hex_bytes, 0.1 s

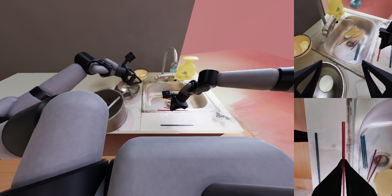R 153 414 303, -34 93 -10, 1 11 99, 5. L -62 275 438, 72 57 38, 47 0 -88, 89. Base. Camera 459, 0 72 69, 100 0 0

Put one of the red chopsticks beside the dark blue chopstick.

7F372180181B7FC7ECFFF800800800800800800029800800800
